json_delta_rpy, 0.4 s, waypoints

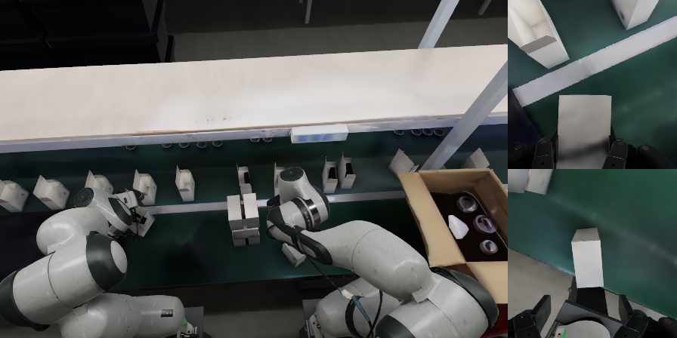R 256 -186 205, -19 -12 -98, 46 -89 2, 77. L 410 446 133, 24 -11 -97, -43 -90 0, 50. Camera -136 -19 1272, 55 -2 -83, -6 -100 -2

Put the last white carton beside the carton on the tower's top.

{"right": {"position": {"x": 3.8, "y": 0.9, "z": -63.3}, "rotation": {"roll": 0.0, "pitch": 2.5, "yaw": 3.7}, "grip": 0.85}, "left": {"position": {"x": 1.1, "y": 0.7, "z": -1.9}, "rotation": {"roll": 0.2, "pitch": 0.1, "yaw": 0.0}}}
